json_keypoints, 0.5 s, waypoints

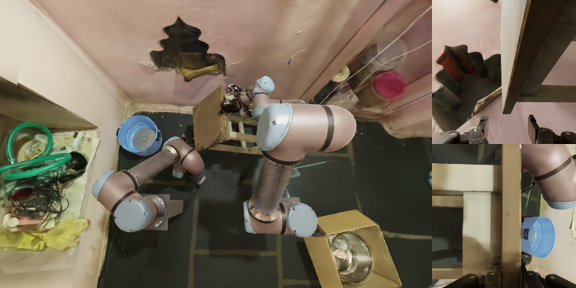R 531 -26 608, -8 60 -80, -9 79 60, 23. L 493 201 327, 88 -27 39, 4 -77 -64, 53. Camera 72 -2 1626, 26 1 -97, 2 -100 -1
{"right": {"points": [540.3, -97.8, 704.1, 532.9, -43.4, 595.3, 529.0, -8.9, 621.4]}, "left": {"points": [387.8, 234.2, 280.9, 494.8, 173.2, 304.1, 492.1, 229.3, 350.3]}}

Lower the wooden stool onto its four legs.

{"right": {"points": [542.8, -104.5, 708.5, 534.6, -39.0, 607.7, 532.8, -23.4, 620.0]}, "left": {"points": [378.2, 209.0, 283.2, 480.6, 145.8, 318.6, 474.4, 202.9, 363.5]}}
